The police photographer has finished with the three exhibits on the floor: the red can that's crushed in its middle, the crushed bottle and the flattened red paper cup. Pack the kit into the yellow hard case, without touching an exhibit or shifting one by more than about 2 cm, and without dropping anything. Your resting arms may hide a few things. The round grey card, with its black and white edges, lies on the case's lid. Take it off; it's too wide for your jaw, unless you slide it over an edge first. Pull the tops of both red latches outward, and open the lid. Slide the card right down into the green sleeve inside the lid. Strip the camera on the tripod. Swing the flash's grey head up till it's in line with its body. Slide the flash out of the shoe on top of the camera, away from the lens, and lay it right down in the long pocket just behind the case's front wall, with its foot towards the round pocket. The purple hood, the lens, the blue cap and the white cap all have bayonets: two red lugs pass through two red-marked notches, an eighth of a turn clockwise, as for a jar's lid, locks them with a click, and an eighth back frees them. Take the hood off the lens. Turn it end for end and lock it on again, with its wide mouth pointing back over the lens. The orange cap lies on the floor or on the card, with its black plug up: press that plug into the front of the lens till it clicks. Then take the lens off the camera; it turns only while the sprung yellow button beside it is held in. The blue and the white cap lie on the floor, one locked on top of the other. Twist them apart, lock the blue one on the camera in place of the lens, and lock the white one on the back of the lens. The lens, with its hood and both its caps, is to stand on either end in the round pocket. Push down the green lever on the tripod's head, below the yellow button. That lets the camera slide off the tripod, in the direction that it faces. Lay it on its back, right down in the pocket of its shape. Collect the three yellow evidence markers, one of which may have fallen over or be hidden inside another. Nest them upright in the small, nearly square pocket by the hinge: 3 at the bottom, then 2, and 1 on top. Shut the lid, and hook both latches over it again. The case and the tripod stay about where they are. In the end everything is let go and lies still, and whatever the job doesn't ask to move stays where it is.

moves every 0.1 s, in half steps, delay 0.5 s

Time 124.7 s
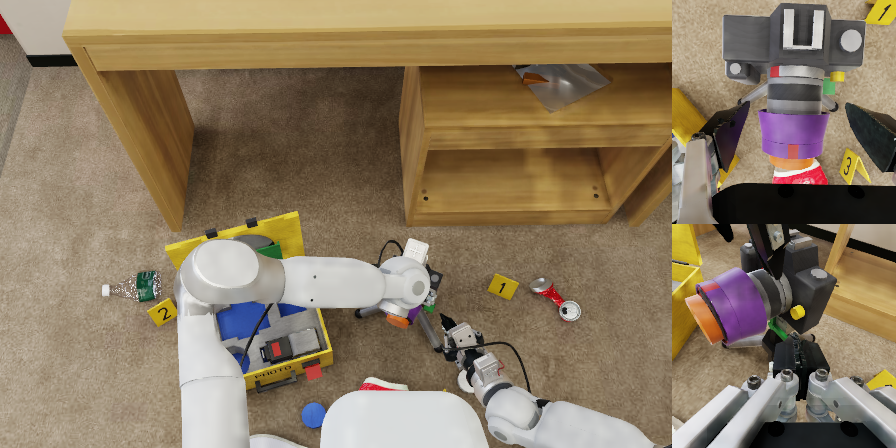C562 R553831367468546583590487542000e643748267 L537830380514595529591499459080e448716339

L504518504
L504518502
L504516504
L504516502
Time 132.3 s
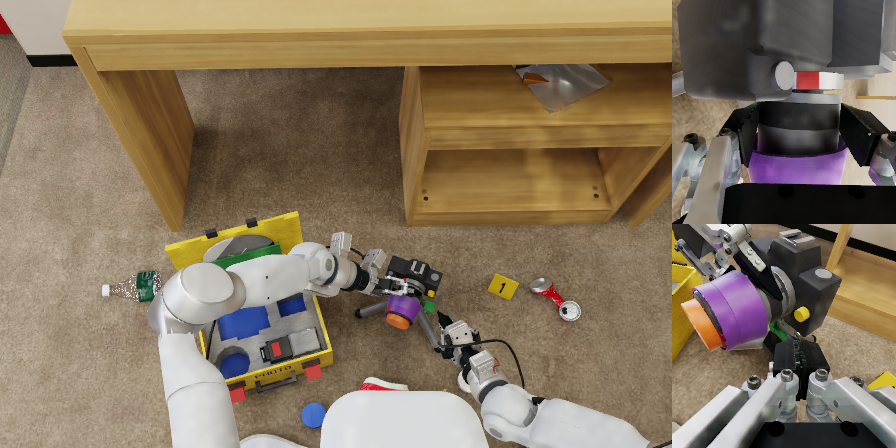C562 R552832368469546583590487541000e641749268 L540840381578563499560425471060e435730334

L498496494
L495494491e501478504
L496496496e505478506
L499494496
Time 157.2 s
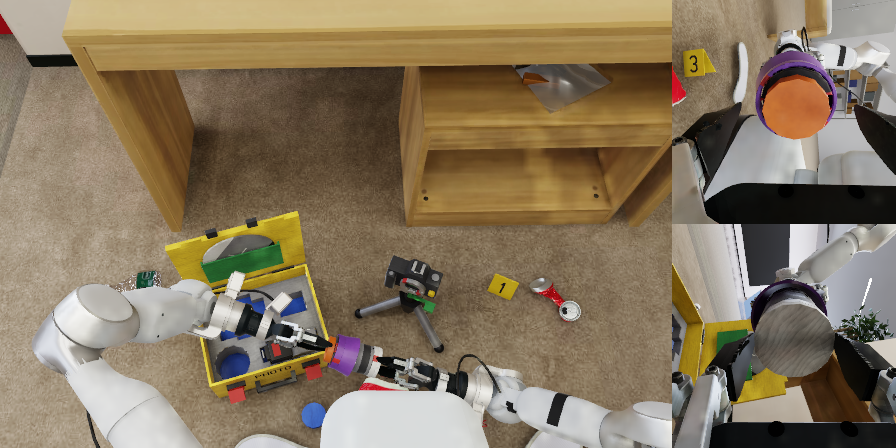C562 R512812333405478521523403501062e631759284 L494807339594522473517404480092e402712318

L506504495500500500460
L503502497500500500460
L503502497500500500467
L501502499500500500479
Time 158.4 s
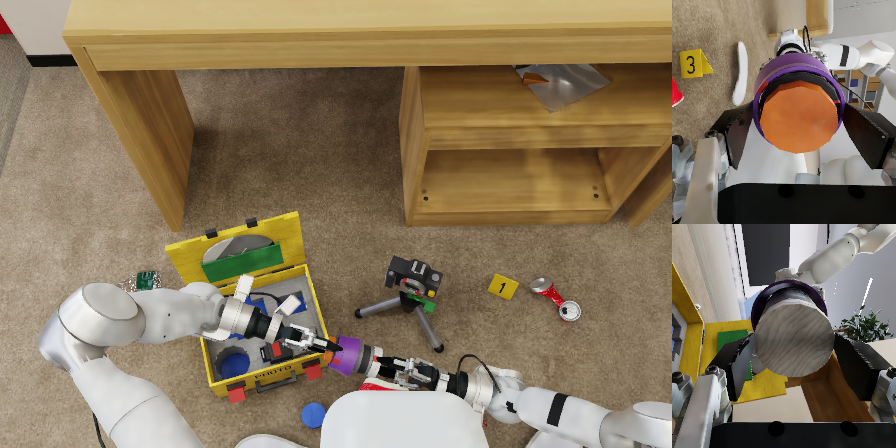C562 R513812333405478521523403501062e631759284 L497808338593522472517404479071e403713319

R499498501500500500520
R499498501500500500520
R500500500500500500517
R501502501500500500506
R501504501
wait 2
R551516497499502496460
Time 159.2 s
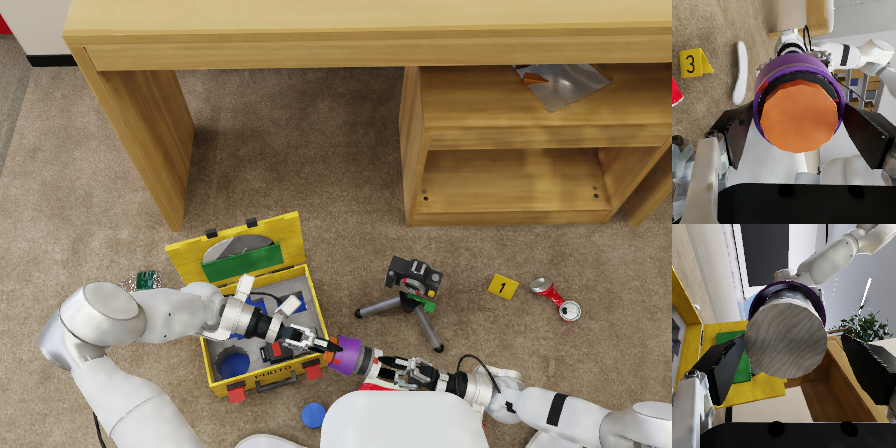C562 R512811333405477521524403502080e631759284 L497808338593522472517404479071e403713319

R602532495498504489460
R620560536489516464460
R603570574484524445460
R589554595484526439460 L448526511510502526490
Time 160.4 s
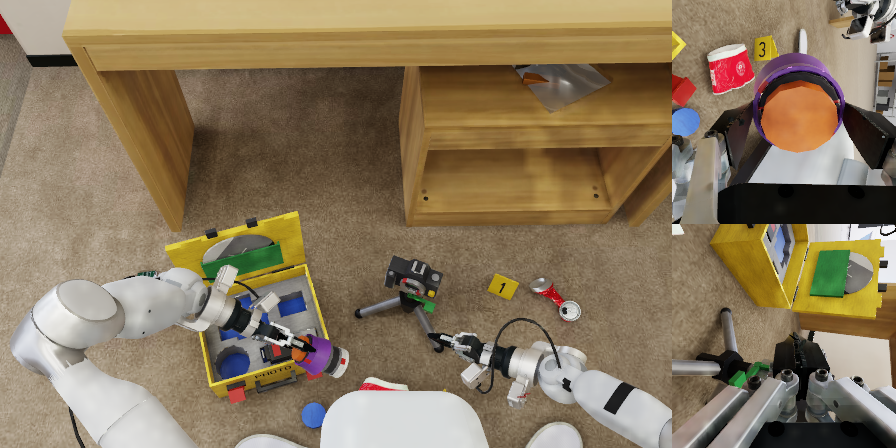C562 R550836360424546545460411524000e644739276 L474820342574563476554424464071e400698313

L381550517522506564490
L414560509515504548490
L446570505511504530490
L476588497503504513490
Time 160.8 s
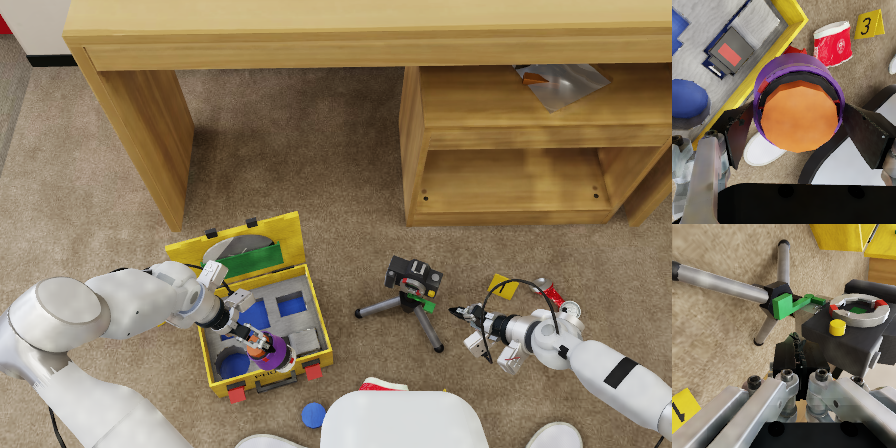C562 R560842373444567549442426534000e644737279 L449832348537592488579462451071e402687311

L491594502
L498558507
L498518507
L501498513
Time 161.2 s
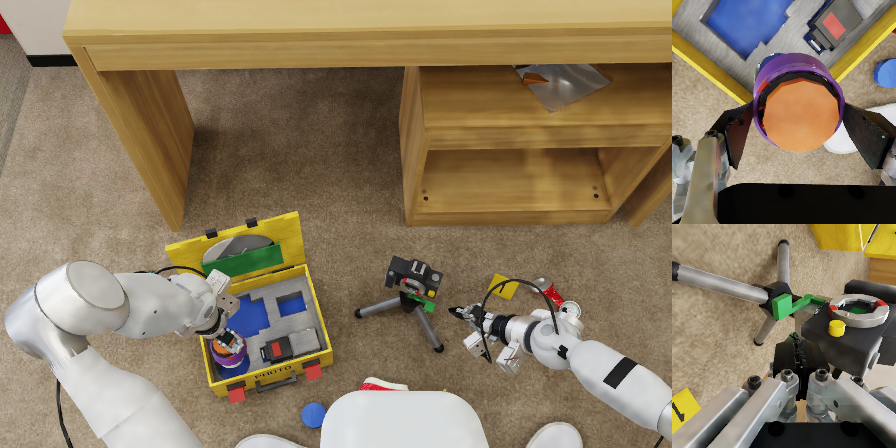C562 R560842373444567549442426535000e644737279 L430844350503600499584497446071e408687317

L501498507
L501498507
L500500506
L501500504
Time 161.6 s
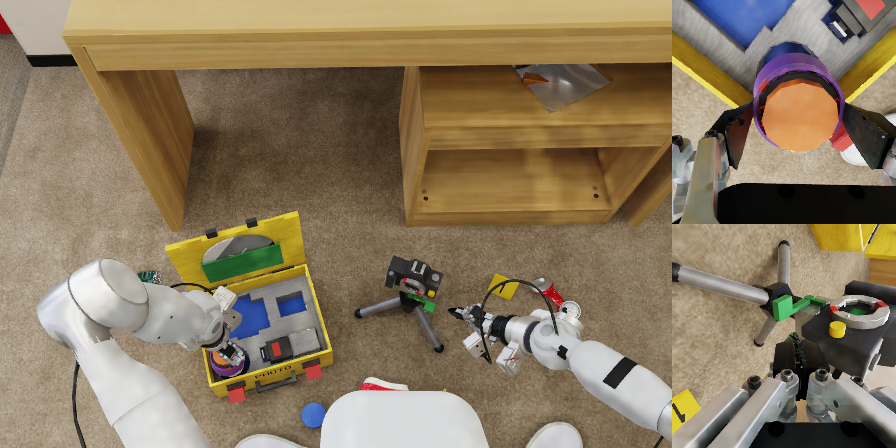C562 R560842373444567549442426535000e644737279 L429856350501600499584499446071e410696322

hold
hold
hold
hold
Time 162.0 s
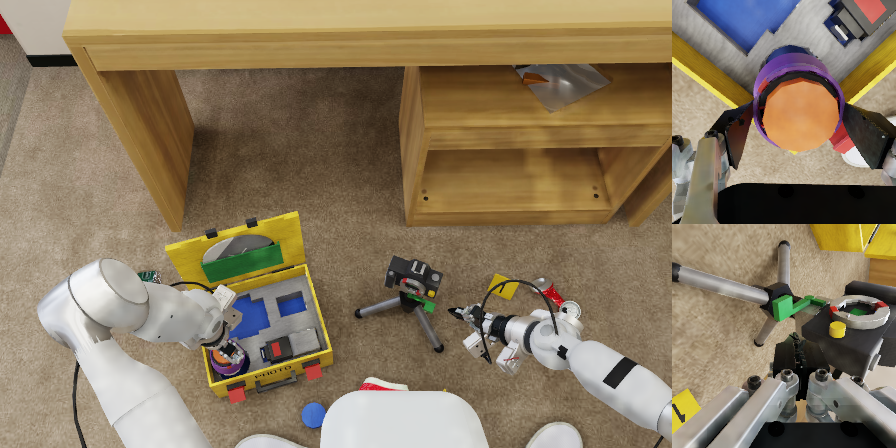C562 R560842373444567549442426535000e644737279 L429856350501600500584499445071e410696322

hold
hold
L500506500
L501512501500500497490
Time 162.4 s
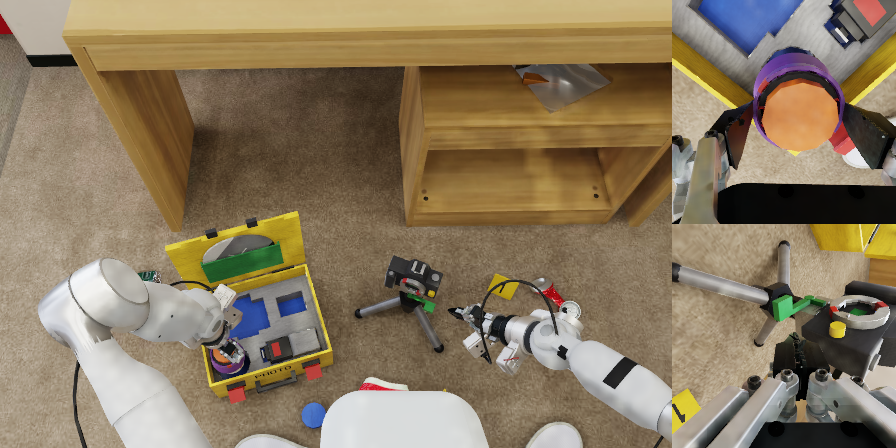C562 R560842373444567549442426535000e644737279 L429856351501600500584499445071e411696322

L500510503
L499508501
L499512501
L499516499
L500510500
L501508501
L501512501
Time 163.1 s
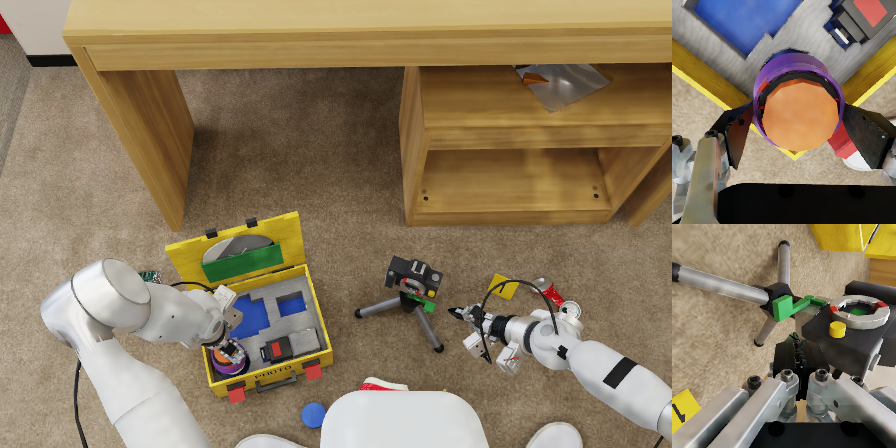C562 R560842373444567549442426535000e644737279 L429858351502600500584498445071e411698323

L500512500
L499512499
L501514501
L501514499
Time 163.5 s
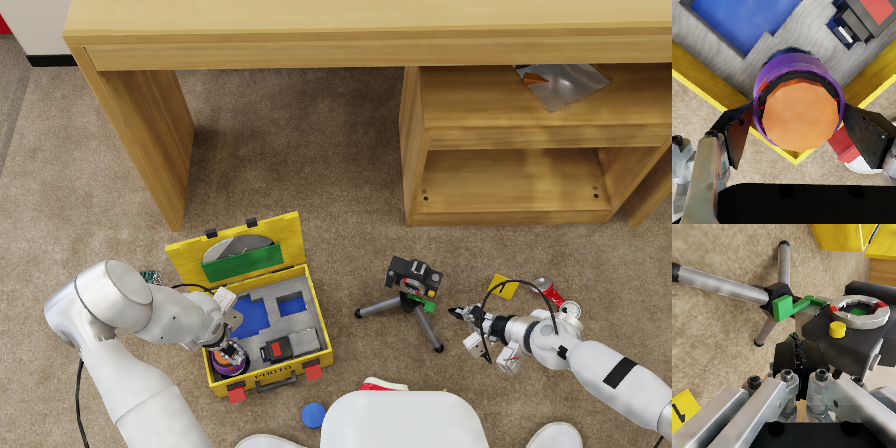C562 R560842373444567549442426535000e644737279 L429861351502600500584498445071e411700323

L500512500
L499514501
L500512500
L501512499
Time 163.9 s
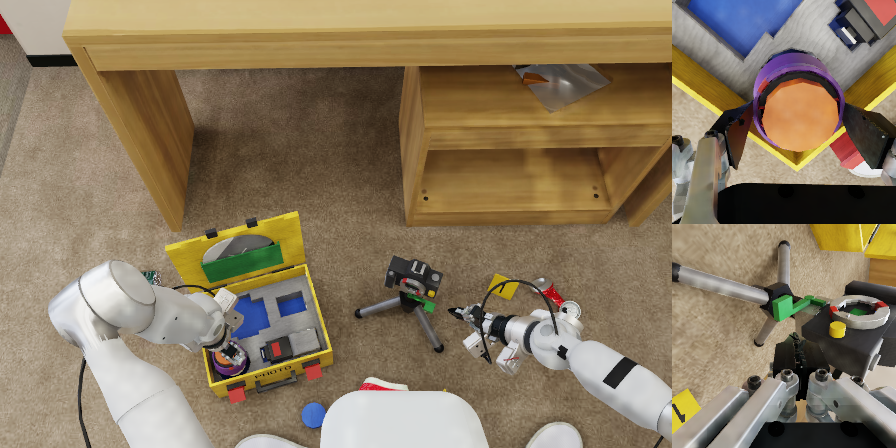C562 R560842373444567549442426535000e644737279 L429863351502600500584498445071e411702324

L501514501
L501514501
L500512500
L500512500
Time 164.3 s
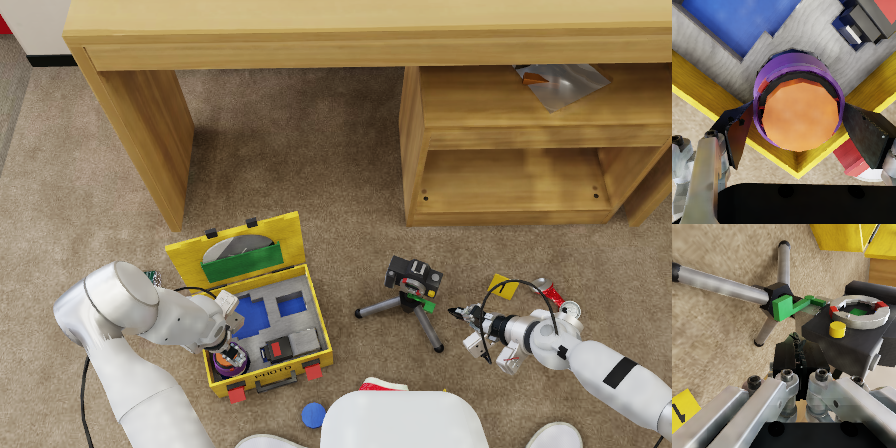C562 R560842373444567549442426535000e644737279 L429866351502600500584498445071e412705325

L500512500
L500514500
L501514501
L501512501
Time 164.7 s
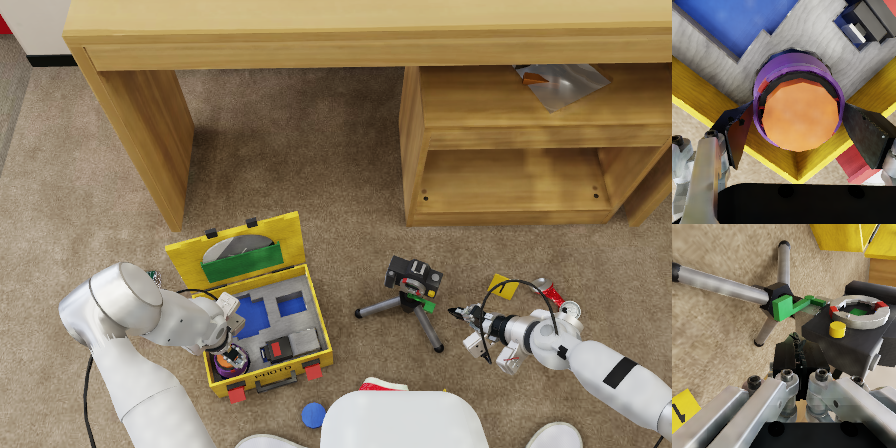C562 R560842373444567549442426535000e644737279 L429868351502600500584498445071e413707325

L500512500e495514497
L500514500e495516497
L499512499
L499508501
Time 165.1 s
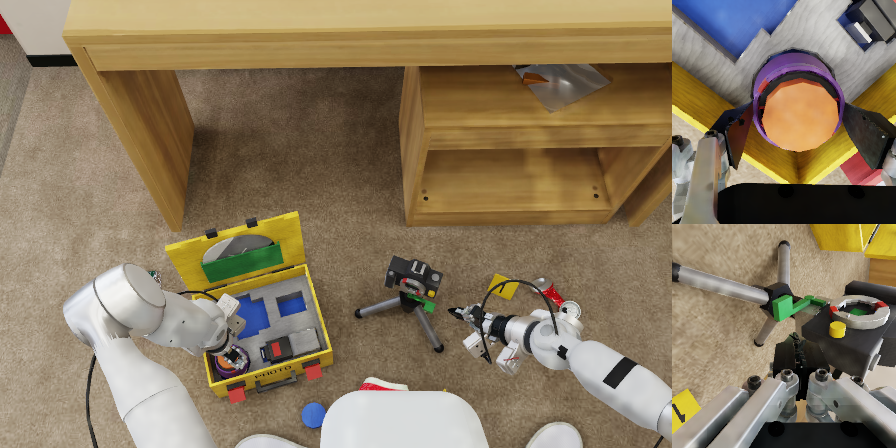C562 R560842373444567549442426535000e644737279 L429871351502600500584498445071e413709326

L499508501
L499508501
L500508500
L500508500
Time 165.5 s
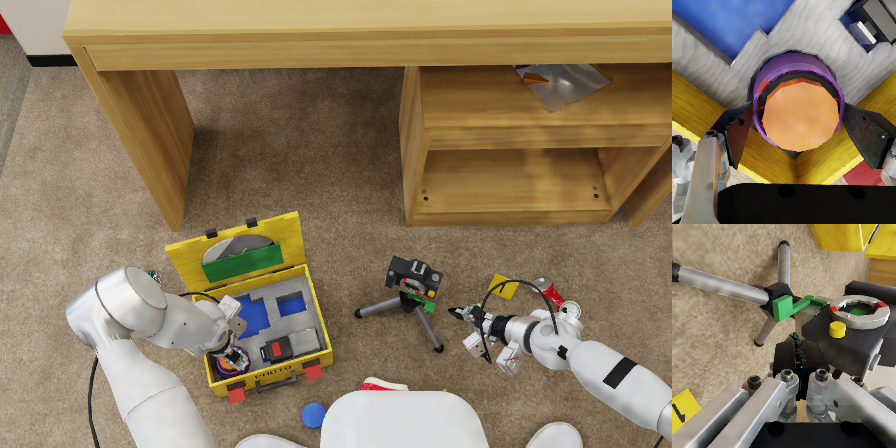C562 R560842373444567549442426535000e644737279 L429873351503600500584498445071e413711326

L499510499
L500500500
L500500500
L500498500
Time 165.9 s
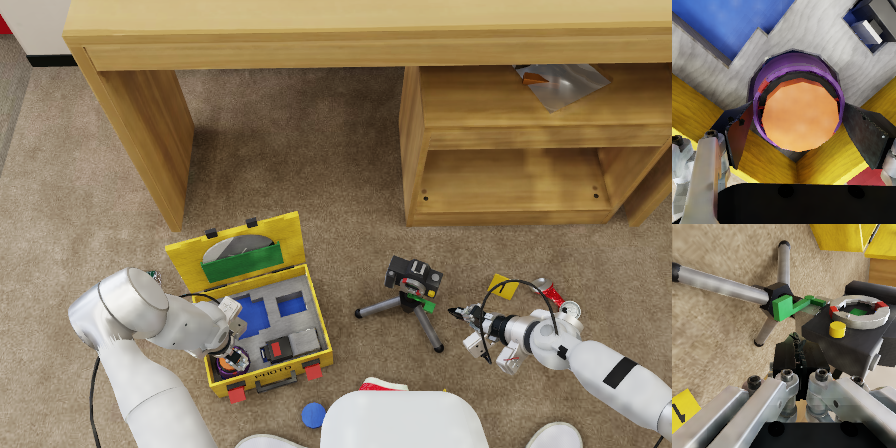C562 R560842373444567549442426535000e644737279 L429875351502600500584498445071e413713326

hold
L499498499500500500514
L499498499500500500510
L499500499500500500509
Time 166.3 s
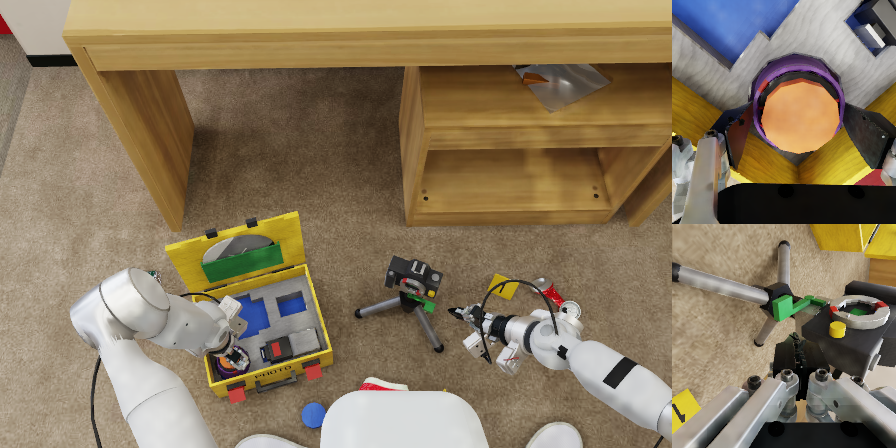C562 R560842373444567549442426535000e644737279 L429875352502600500584498445071e413713326

hold
hold
hold
hold
L500460497
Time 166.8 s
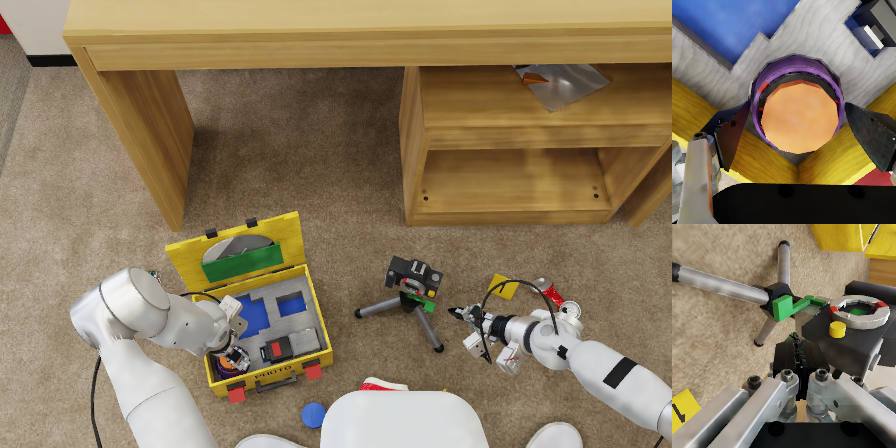C562 R560842373444567549442426535000e644737279 L429875352502600500584498445080e413713326

L500418497
L507398502
L513404494
L543448464501506499510e479458476
L568488448503512497510e488494489
L601510424502516493507
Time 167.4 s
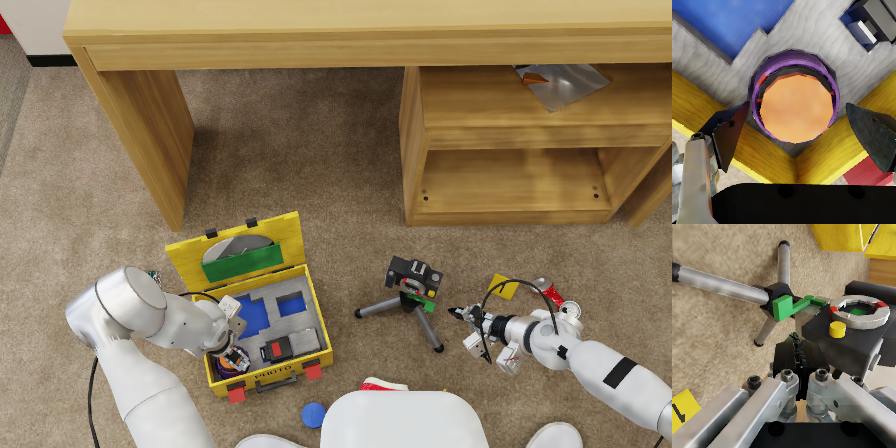C562 R560842373444567549442426535000e644737279 L429865352502600500584498445080e411706324

L610514425503516495500
L615518419503518495500
L615522419503518495500
L610534425503516495500e529564527
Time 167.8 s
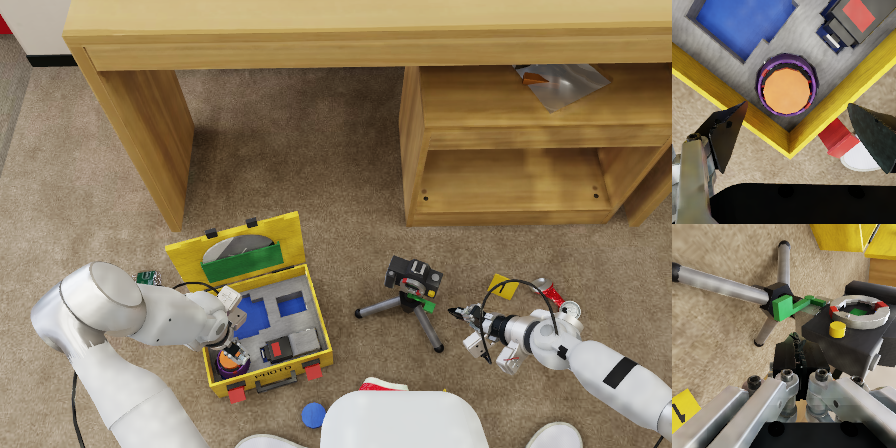C562 R560842373444567549442426535000e644737279 L435856347502600502581499442088e409697321

L605546429503516495500e535582528
L599564434503516495500
L596576439503516495500
L555550465503508497500
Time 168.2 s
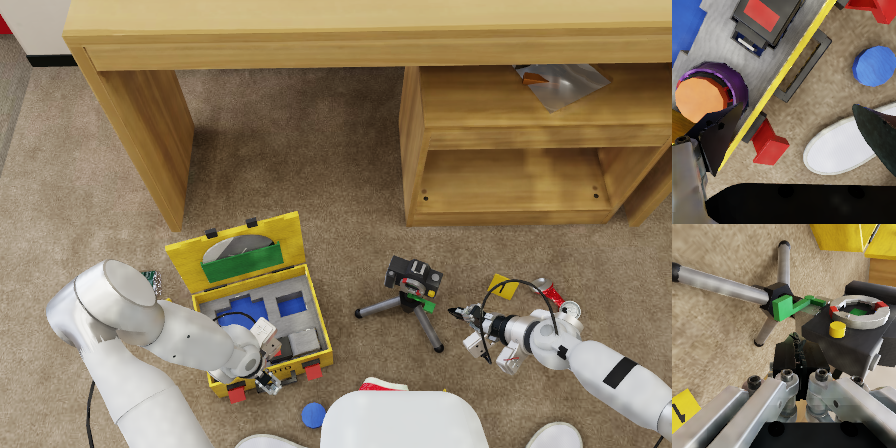C562 R560842373444567549442426535000e644737279 L459860332506600506573500432090e414706326

L519518491
L501502510
L502500506
hold
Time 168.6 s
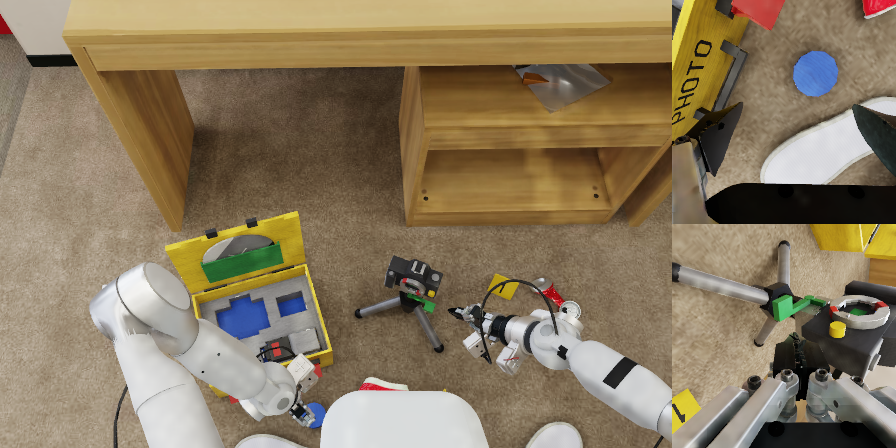C562 R560842373444567549442426535000e644737279 L476871320509599508566500425090e420717330

hold
hold
hold
hold
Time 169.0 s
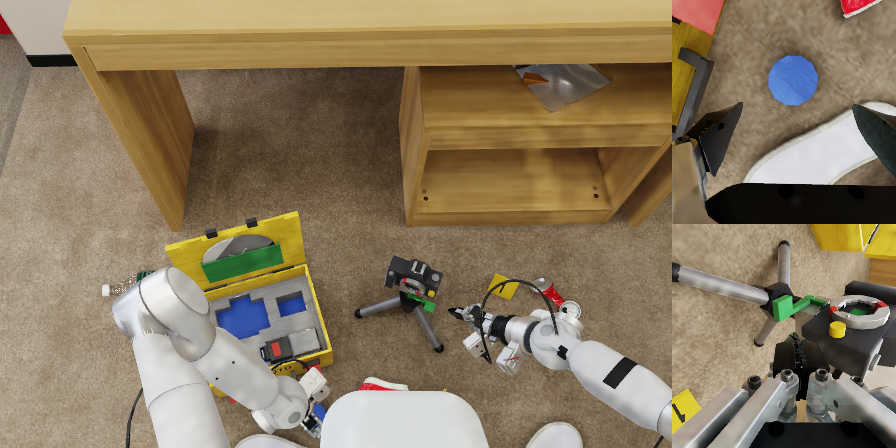C562 R560842373444567549442426535000e644737279 L478873319510599508566500425090e426727331

hold
L505556506
L513610512
L509608510
L505576514
L501536513500500500460e527522503
L500512503500500500460e518504505
L497500503500500500460
L496500501500500500477
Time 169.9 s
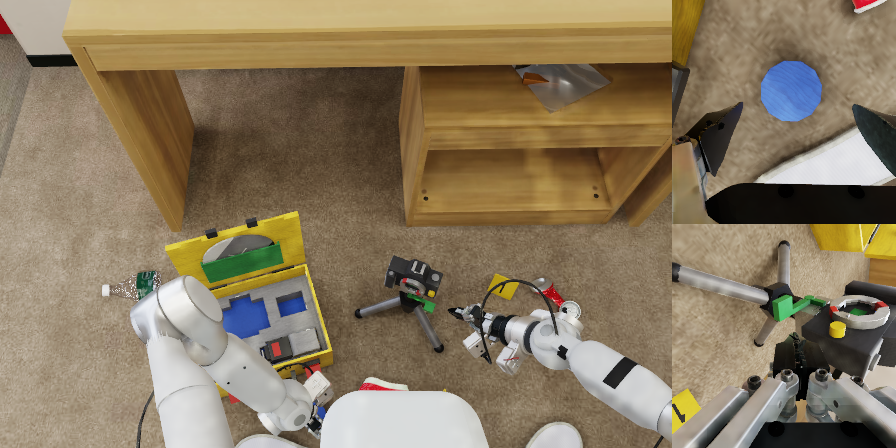C562 R560842373444567549442426535000e644737279 L480889319510599508566499425090e430734332

L496500501500500500479
L496500501500500500479
L496500501500500500479
hold
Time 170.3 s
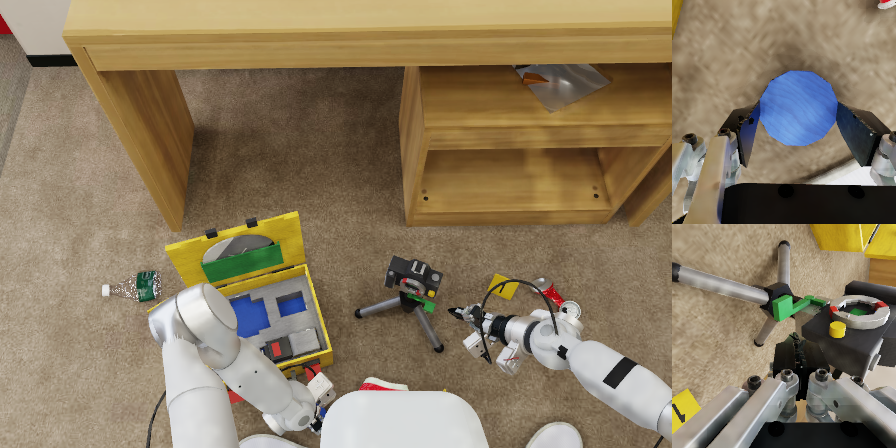C562 R560842373444567549442426535000e644737279 L481893321510599508566500425060e434739331

hold
L500472500
L500446500
L504458499
L503484495
L502498493
hold
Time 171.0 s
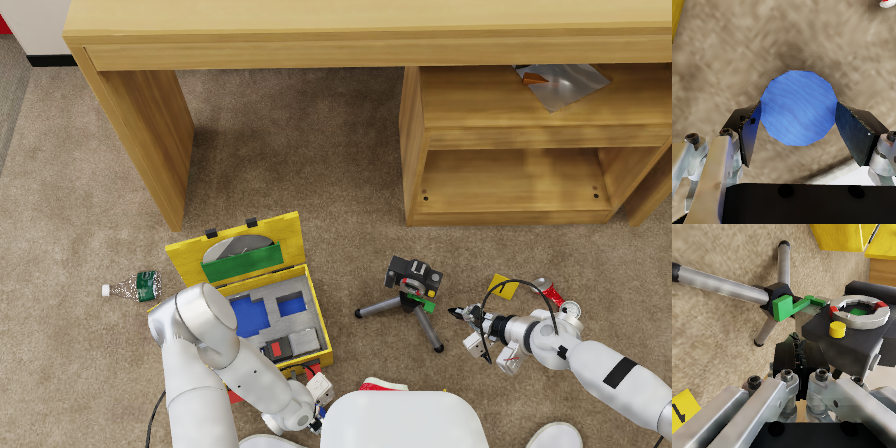C562 R560842373444567549442426535000e644737279 L480892321510599508566500425060e433738332

hold
hold
hold
hold
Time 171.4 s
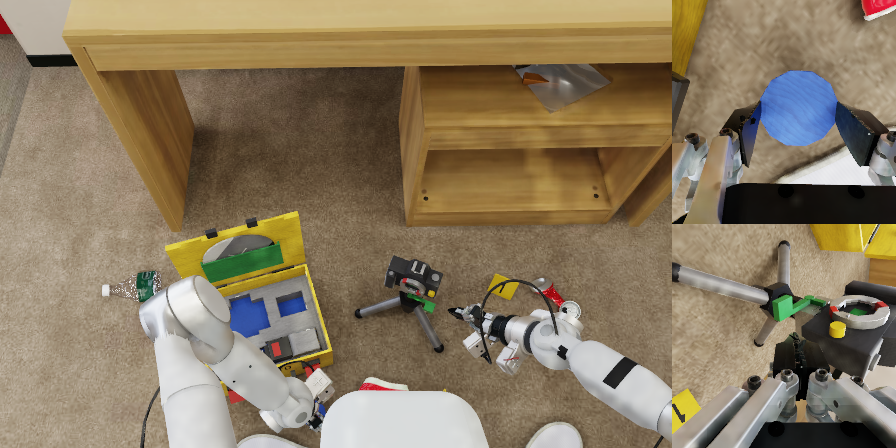C562 R560842373444567549442426535000e644737279 L480886321510599508566499425060e431733332

hold
L500448500
L499396501
L487372512505510493490
L474378513507520486490
L454382511511528482490
L451380514516532478490
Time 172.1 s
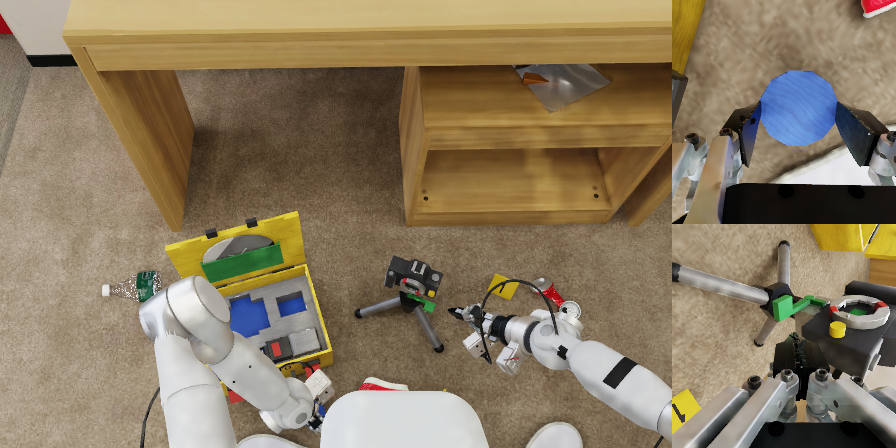C562 R560842373444567549442426535000e644737279 L480880321510599508566500425060e428726332

L461380495517536480490e410384417
L476378481520538480490e417394406
L503376468525542480490
L516378464529542482490
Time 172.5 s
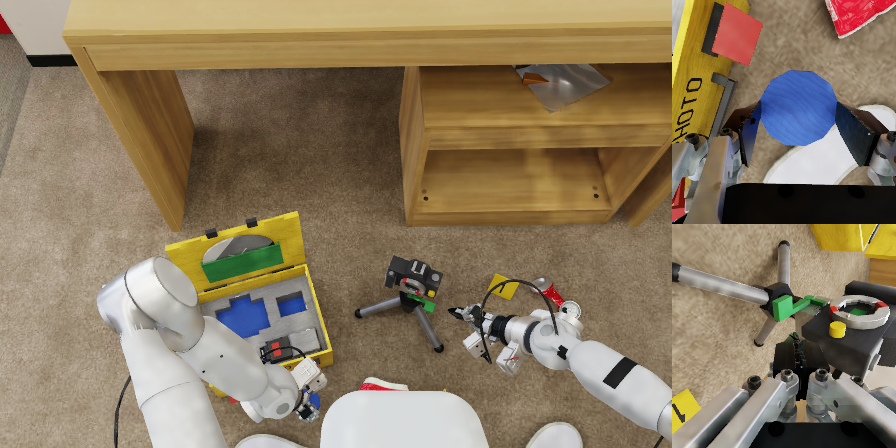C562 R560842373444567549442426535000e644737279 L475855326523597513552500415060e416704326

L515428471518524490490
L501480486503504497490e486488478
L497502497e491504492
hold
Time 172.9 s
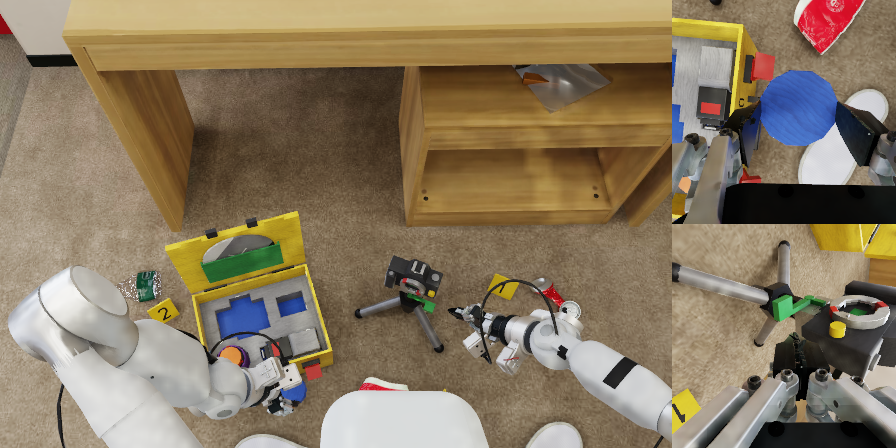C562 R560842373444567549442426535000e644737279 L472833324538590519529508405060e404686314

hold
hold
hold
L501498501e495500494
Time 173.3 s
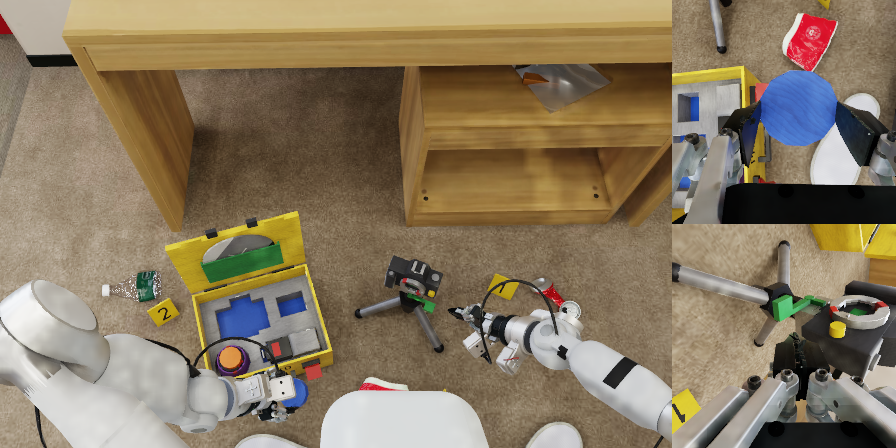C562 R560842373444567549442426535000e644737279 L474825320545587521520514403060e401678306

L499494501503502497490e481504482
L496492504504504496490e464510462
L490492504506502495490e447518443
L488490508510502494490e437528425
L488490505510504494490e430540409
L491492505512504492490e430552394
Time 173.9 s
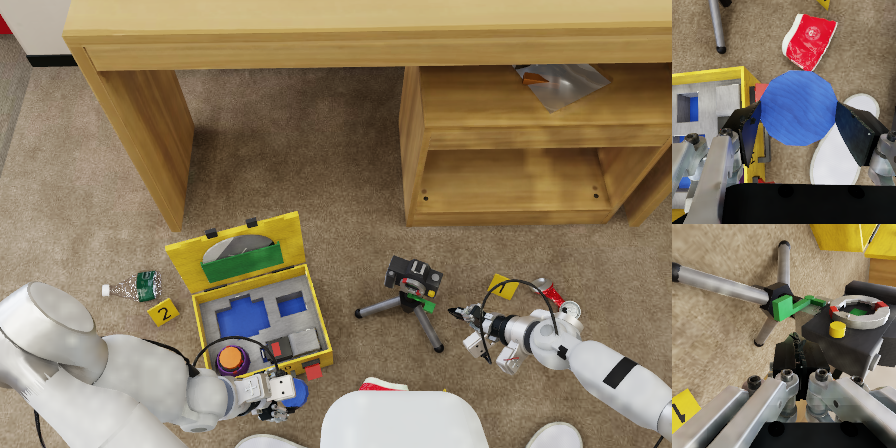C562 R560842373444567549442426535000e644737279 L474824321546586522518515403060e397679301

L495494510515504492490e432570384
L499500508516502494490e441586379
L508502512517502493490e454600375
L516506512517502493490e468616379
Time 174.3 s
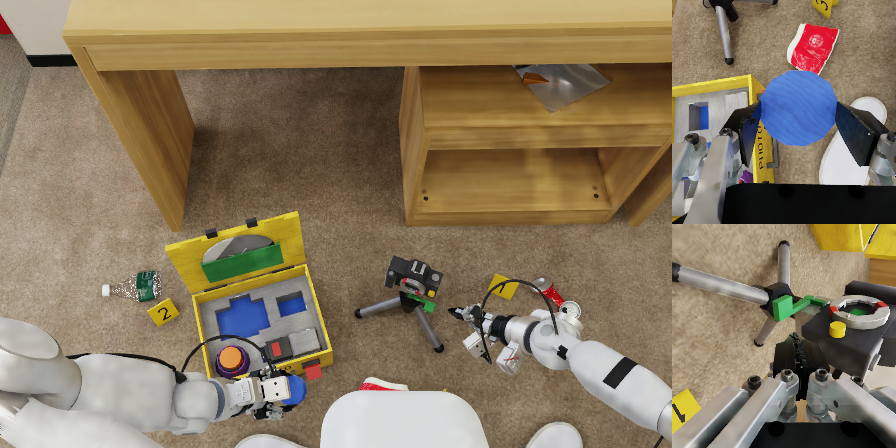C562 R560842373444567549442426535000e644737279 L472821322551582526515521403060e386686286

L522510518517502495490e484626386
L531510523519500497490e502634397
L539510527519498497490e517638408
L545508530516498497490e530634423
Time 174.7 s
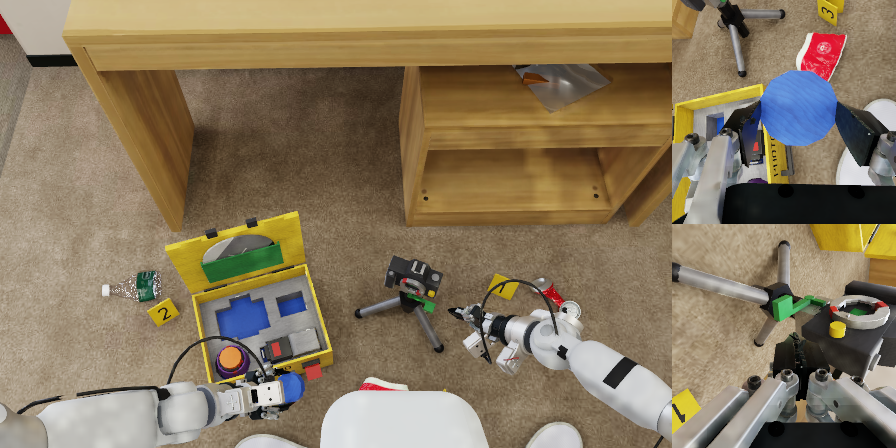C562 R560842373444567549442426535000e644737279 L473821323555577532513531406060e376701266

L546504534513498497490e541624440
L546500534513496497490e545612455
L545498533511496498490e547596466
L541498525509498498490e544580477
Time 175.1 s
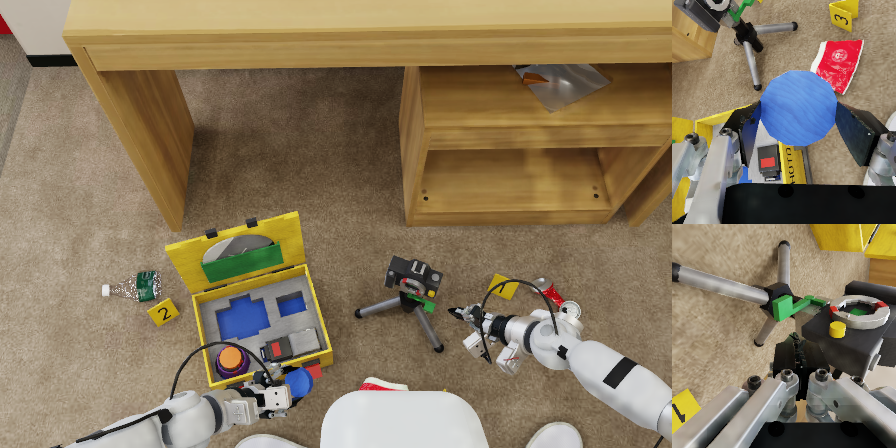C562 R560842373444567549442426535000e644737279 L478823327557571541512543410060e375725246

L530496522506498498490e533558486
L516500512e520534493
L507500505e509514498
hold
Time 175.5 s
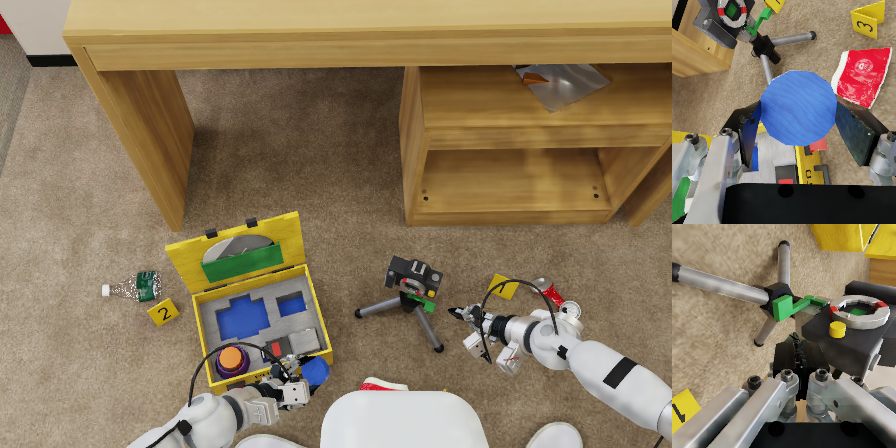C562 R560842373444567549442426535000e644737279 L487824334557566549513551415060e382747235

hold
hold
hold
L537502502519502476490
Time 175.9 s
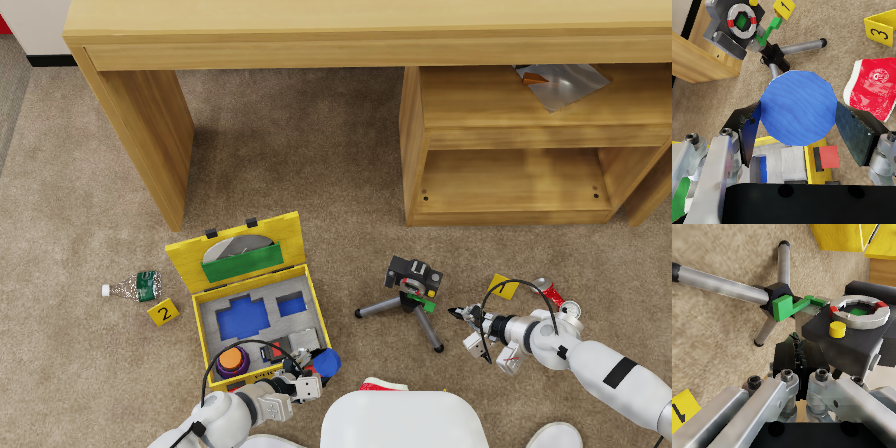C562 R560842373444567549442426535000e644737279 L491823337557564551514554417060e388757232

L572502506538504453490
L576524502535502443490
L573524513533502441490
L564518542528498438490
L561520560522498435490
L555526590514490440490
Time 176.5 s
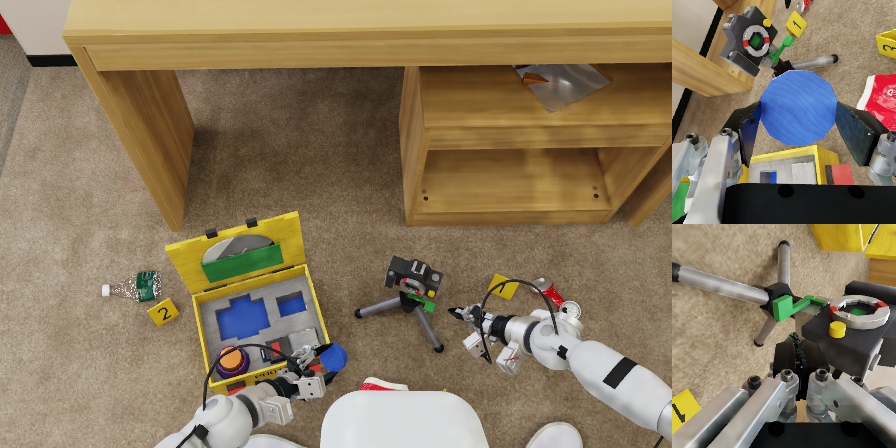C562 R560842373444567549442426535000e644737279 L499821338568545558522563426060e394763230

L553538605501482443490e517534752
L557560604488474457490
L562588603478470466490e573524689
L574626590467464481490e628538606
